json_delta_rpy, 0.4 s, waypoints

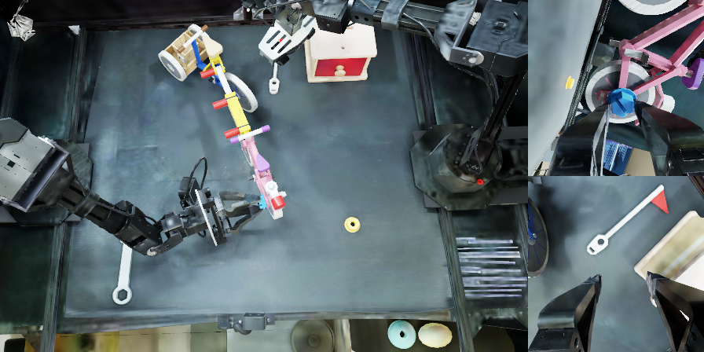R 247 -92 123, 16 6 -98, 70 -71 7, 48. L -91 -12 102, 35 -94 -4, 37 10 92, 24. Camera -290 -27 914, 30 0 -95, -3 -100 -1

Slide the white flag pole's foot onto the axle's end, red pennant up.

{"right": {"position": {"x": 4.7, "y": 27.3, "z": -37.2}, "rotation": {"roll": -0.7, "pitch": 10.3, "yaw": -25.4}, "grip": 0.81}, "left": {"position": {"x": 0.0, "y": 0.1, "z": -0.1}, "rotation": {"roll": 0.0, "pitch": 0.1, "yaw": 0.0}, "grip": 0.00}}
